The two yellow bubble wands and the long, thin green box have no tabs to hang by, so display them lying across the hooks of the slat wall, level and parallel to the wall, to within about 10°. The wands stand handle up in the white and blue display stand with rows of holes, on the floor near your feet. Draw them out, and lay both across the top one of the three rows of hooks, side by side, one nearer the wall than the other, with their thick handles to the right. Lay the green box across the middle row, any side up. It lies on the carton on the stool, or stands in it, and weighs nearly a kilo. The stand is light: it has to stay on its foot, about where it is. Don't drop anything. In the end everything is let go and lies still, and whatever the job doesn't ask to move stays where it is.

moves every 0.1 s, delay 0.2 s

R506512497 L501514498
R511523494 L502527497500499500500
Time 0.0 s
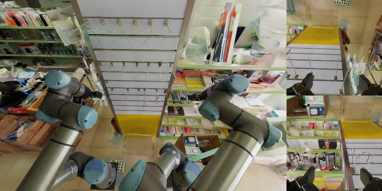C548 R590640368503588547400501505087 L420640372501588547400501501087

R520540491499495500500 L503548499498496501500
R525548490498491499500 L503559503497494501500
R529553491496485499492 L502572509495490503494
R528550494496481500492 L501576513494487504494
R528549495495477501488 L501579516493483505492
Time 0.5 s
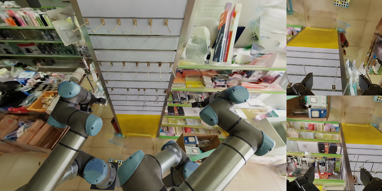C548 R597655364500589546400501497087 L421658372498589545400500495087

R528549494496476501495 L501578517493482505500
R529551490496476500492 L502579514494482506495
R529553487497476500495 L502579512494482506500
R530555484498476501495 L502579506495482506494
R531555484498475502500 L502579503495482506500
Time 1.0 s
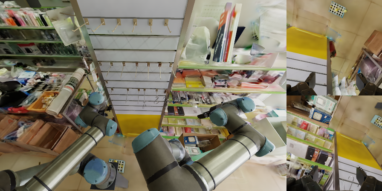C548 R610679361484592536408499461073 L421694379480592533405490469077

R532556483499473502500 L503580498496483507494
R532556482499472502500 L503580496497483507500
R532557479500471502500 L503580493498483508500
R532556478500471502500 L502579492498482508500
R533557476501471502500 L502579490498482508500
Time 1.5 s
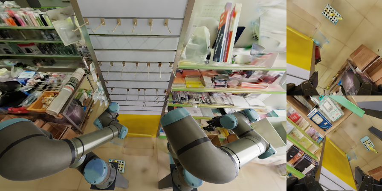C548 R625704352469592524432496427070 L422731379463591519419478445070

R533558476501471502500 L502579489499483508500
R534561475502471502500 L503579488501484508500
R535562476502470503500 L503579487502484508500
R534561475502471503500 L503578484503484507500
R533558475502471503500 L503578483503485507500
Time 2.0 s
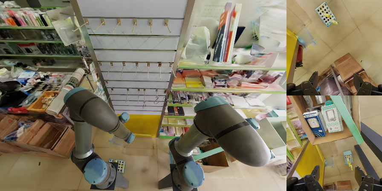C548 R640732341458590508473496404070 L423768374448585505441468426070

R531557474502471502500 L503578481504485506500
R531556474503471502500 L502578481505486506500
R524557480502479502500 L501577479506486506500
R518558487501486502500 L500577479506487505500
R509549495500494501500 L498578479506487505500
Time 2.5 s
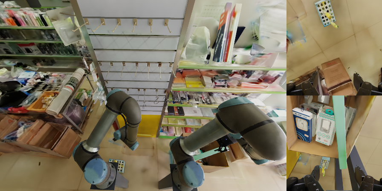C548 R654758330455589491519500402070 L424804366439579497464469412070

R505538498500497500500 L496578479506488504500
R501519500 L495578479506488504500
R500508500 L494577480507488503500
L492578481507487503500
L490577481507486503500
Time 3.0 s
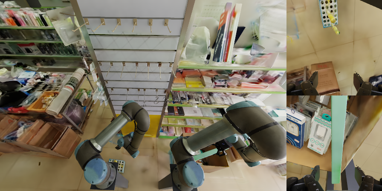C548 R658776327455588487528500404070 L423839357435575492485477404070

L488577481507485502500
L486577480508485501500
L485578481508484501500
L484577482508484501500
L482577484507485500500
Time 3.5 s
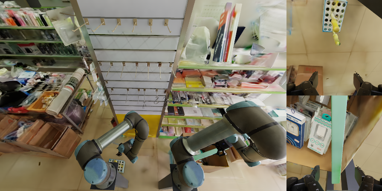C548 R658776327455588487528500404070 L418875348435575486508489401070

L481576484507486500500
L481571486505489500500
L482565488503492500500
L485549492501496500500
L487538494
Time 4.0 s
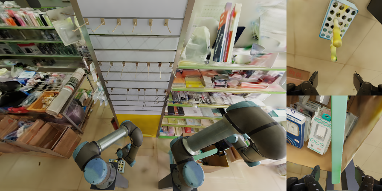C548 R658776327455588487528500404070 L411910342439576481529499404070

L493519497
L496508498
hold
hold
hold
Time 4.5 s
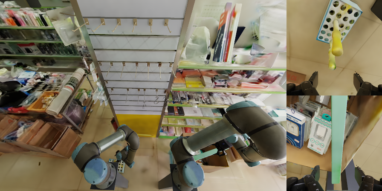C548 R658776327455588487528500404070 L407922340439577480531500405070

hold
L497513498499499504500
L494526496498499507500
L489544492497499511500
L486551489496500513500
L484552489497500511500
L484547490498500507500
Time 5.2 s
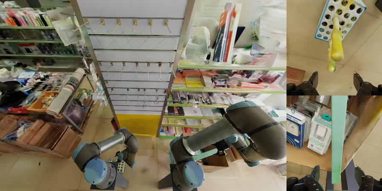C548 R658776327455588487528500404070 L404933339432570477532500405070

L487535493
L489527494
L493514496
L496506497
L499500498
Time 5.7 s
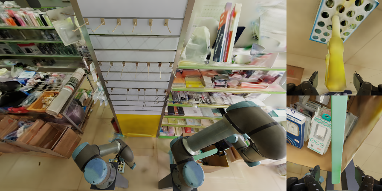C548 R658776327455588487528500404070 L399950336427563476532501405070

hold
hold
hold
L500500500500500500460
L500500500500500500460
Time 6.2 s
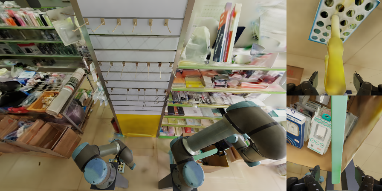C548 R658776327455588487528500404070 L398951336427563475532501405070

L500500500500500500460
L500499500500500500460
L500499500500500500463
L500499500500500500467
L500490500500500500467
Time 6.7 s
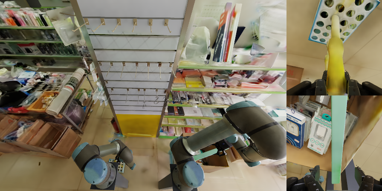C548 R658776327455588487528500404070 L398951336427563475532501405032

L500481500500500500467
L500462501
L501451501
L501438501
L501435501
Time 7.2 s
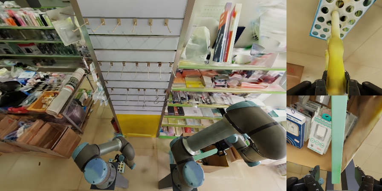C548 R658776327455588487528500404070 L398939335426563475532501405033

L501432502
L501433502
L500441501
L500450500
L500472501
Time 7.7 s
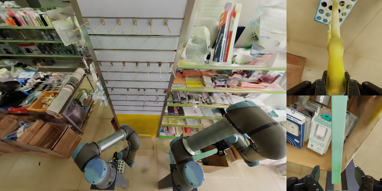C548 R658776327455588487528500404070 L398912336427563475532501405033

L500488501
hold
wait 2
L500484500499501501490
L500468501
L502445505497505502490
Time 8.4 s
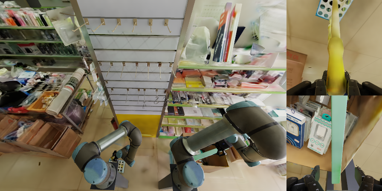C548 R658776327455588487528500404070 L398902336426563475532501405033

L503434508497507503490
L504424512495511505490
L504422514494512506490
L504420517493513507490
L504420518493513507490
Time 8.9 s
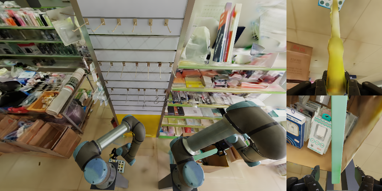C548 R658776327455588487528500404070 L399875338421558480523497403033

L503421521493514507490
L502421522492514507490
L501422524492513506490
L500422524493512506490
L497423525493512505490
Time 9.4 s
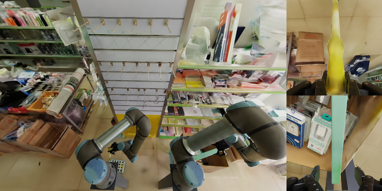C548 R658776327455588487528500404070 L400838347412547492502487401033

L495423525493511505490
L493423526493510505490
L491423526493510505490
L488424526493509504490
L487424526493509503490
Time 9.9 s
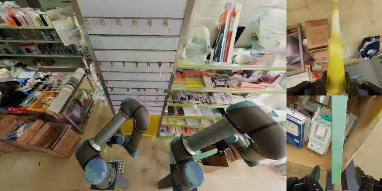C548 R658776327455588487528500404070 L398799360407538505485474405033

L486425526493508503490
L485424525493509503490
L484424524493509503490
L484424524494509503490
L485424523494508503490
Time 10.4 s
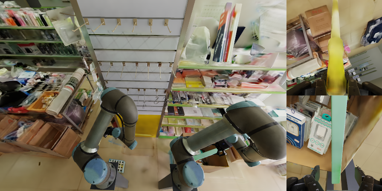C548 R658776327455588487528500404070 L392767371407534513474463411033

L486424522495508502490
L487422520495509503490
L487422518495510503490
L488421515495510504490
L489421513496510504490
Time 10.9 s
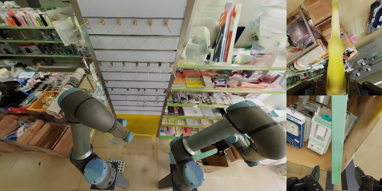C548 R658776327455588487528500404070 L386731382408531523464454419032

L492420511497511506490
L493420510498512507490
L497419508498512508490
L499419506498513509490
L506419506500513511490
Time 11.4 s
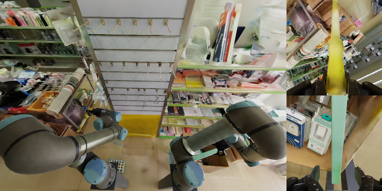C548 R658776327455588487528500404070 L382694387411525538455446429033

L510420505501514513490
L519421506502514514490
L523421505502514515490
L530424504504513516490
L533425503505512517490
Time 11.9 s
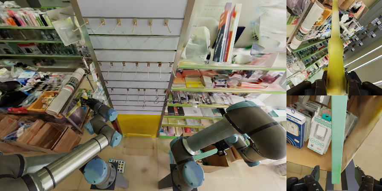C548 R658776327455588487528500404070 L386657390418508556452437439033

L539428502506510516490
L542429501506508515490
L547433499505505515490
L550435499505503514490
L554438498505501513490
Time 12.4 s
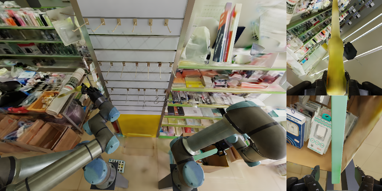C548 R658776327455588487528500404070 L403623391429483568460431440033

L556441498505500512490
L560445498505499510490
L563448498504498509490
L567453497503498508490
L568456497503497508490
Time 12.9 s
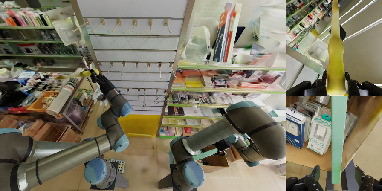C548 R658776327455588487528500404070 L429595390434464566473429435033

L570459496503497506490
L571461497503497506490
L573464496502497505490
L574466496502497505490
L575468495501497504490
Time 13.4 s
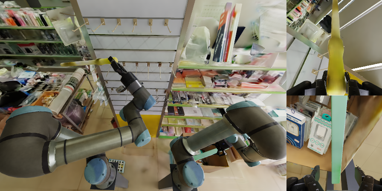C548 R658776327455588487528500404070 L461575388436454561483430430033

L575469496501498504490
L576471496501498504490
L576471496502497504490
L576472497502497504490
L576471499501498503490
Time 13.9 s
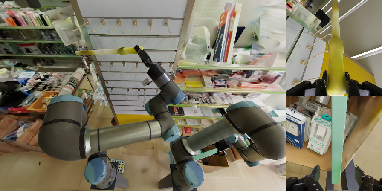C548 R658776327455588487528500404070 L495561386437448558491431428033

L576470503501498503490
L575469507501498503490
L564467521501498503490
L554465533501499503490
L530470549
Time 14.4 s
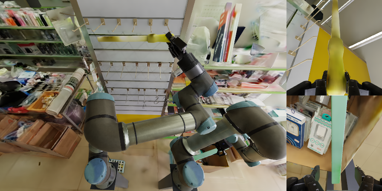C548 R658776327455588487528500404070 L529546387437444554497432426033

L514477557
L502488559
L502495555
L502503549
L501505546
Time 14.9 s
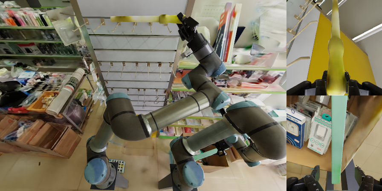C548 R658776327455588487528500404070 L540534409438442553499433426033

L501508543
L501508543
L502514534
L502520525
L502522512
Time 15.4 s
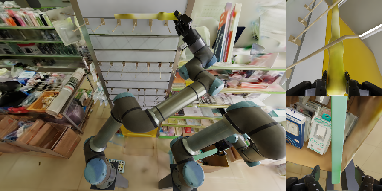C548 R658776327455588487528500404070 L540537430438442553499433426033

L501521506
L501512501
L498503500
hold
hold
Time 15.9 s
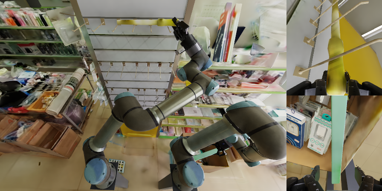C548 R658776327455588487528500404070 L541545434438442553499433426033

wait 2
L500501500500500499527
L500502499500500499527
L501503499500500500527
L503505499500500501518
L506506495500500500506
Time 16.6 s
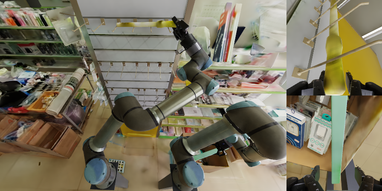C548 R658776327455588487528500404070 L540545434437443553499433426047

L510509491
L519517485
L525523482
L526524481
L524522483
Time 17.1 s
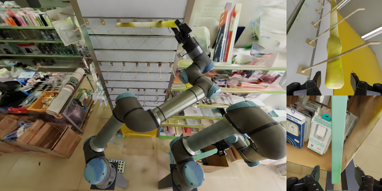C548 R658776327455588487528500404070 L544548430437443553498433426059

L515515491
L508508496
L503503501
L502502501
L502502501
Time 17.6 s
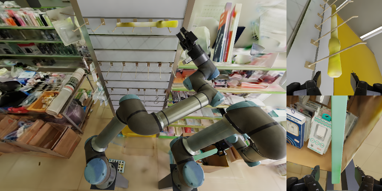C548 R658776327455588487528500404070 L551555425437443553498433426059

L502502500
L502502500
hold
hold
hold
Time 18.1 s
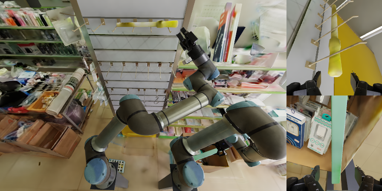C548 R658776327455588487528500404070 L552555425437443553499433426059

hold
L498506488499503500500
L497512477499505500500
L496516465497512499500
L497516463496516498500
L496522461493522498500
L495527463492523497500
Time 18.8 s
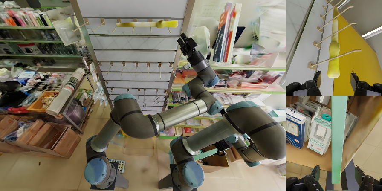C548 R658776327455588487528500404070 L552561417443444560492431428059

L491538464490526497500
L488546465490526496500
L480558468489525495505
L475564472488523495505
L469569479488519495506
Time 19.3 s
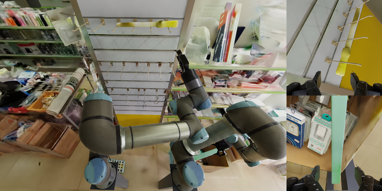C548 R658776327455588487528500404070 L548578400470456585464423448060

L466569484489515495500
L464570490491511495500
L463570493491509495500
L462570497492507495500
L462570499493505495500
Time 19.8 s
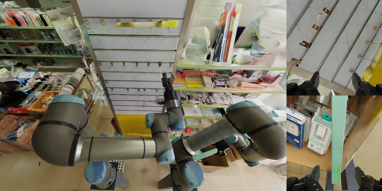C548 R658776327455588487528500404070 L534611392492474596448419473066

L462570501494503495500
L462570503494502495500
L464570503494502495500
L465569503494501495500
L466568503495500496500
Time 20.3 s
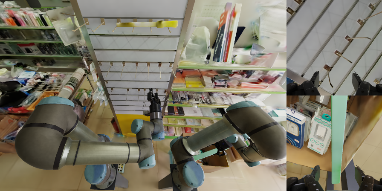C548 R658776327455588487528500404070 L516647392497486599440421487066

L467568503495500497500
L467566502495500497500
L468564501495499496500
L466561501495498496500
L465560502496498497500
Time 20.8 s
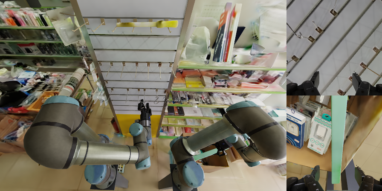C548 R658776327455588487528500404070 L502675393497494600436423493066

L462558502495499497500
L461557502495499497500
L458556502494498496500
L455556502494497496500
L451558502492496495500
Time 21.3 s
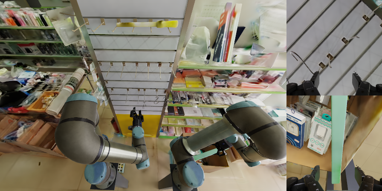C548 R658776327455588487528500404070 L485703394495502600433426498066

L448560502491495494500
L446561502490494493500
L445560502489493493500
L446560500487492492500
L446561499487492491500
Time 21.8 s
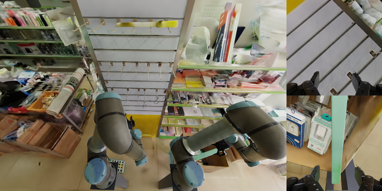C548 R658776327455588487528500404070 L462731395489516598426432503066

L448562497487491490500
L448563495487491489500
L450563492486490489500
L450563491486491488500
L451563488487491488500
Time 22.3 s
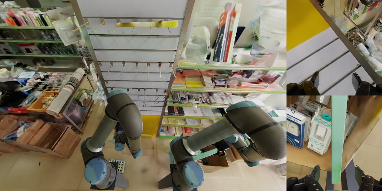C548 R658776327455588487528500404070 L435762393479542589416447505066

L450563486487491487500
L451562483488491488500
L450560481489491488500
L451559476490491489500
L451558474490491489500
